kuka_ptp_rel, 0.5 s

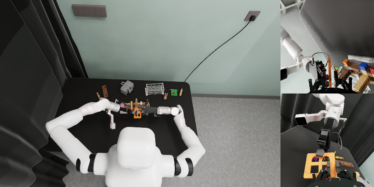R joints 34 35 -44 -72 33 -36 62, 431 -22 185, 1 100 0, 86 -1 50, 13. L joints -81 51 96 -97 58 -43 10, 399 21 179, 2 -84 -55, 44 50 -75, 20. Camera -137 -11 1309, 53 0 -85, 3 -100 3

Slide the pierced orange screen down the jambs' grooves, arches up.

R: GRIP(0.0)
L: PTP_REL {A1 0.24, A2 -0.68, A3 0.10, A4 0.16, A5 -0.18, A6 0.22, A7 -0.49}
L: GRIP(0.0)
